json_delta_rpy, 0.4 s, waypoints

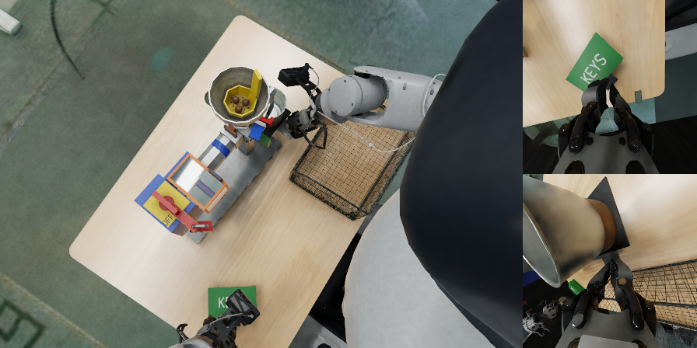R 335 -208 96, 42 28 -86, -49 -72 -48, 0. L 202 257 86, -10 -36 -93, -97 26 1, 0. Camera 220 101 1107, 11 -17 -98, -84 -54 0

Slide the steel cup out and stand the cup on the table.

{"right": {"position": {"x": 1.3, "y": -7.5, "z": 25.1}, "rotation": {"roll": -3.0, "pitch": -5.9, "yaw": 8.8}, "grip": 0.16}, "left": {"position": {"x": 4.3, "y": -0.1, "z": 44.1}, "rotation": {"roll": -11.9, "pitch": 0.2, "yaw": 10.3}, "grip": 0.11}}
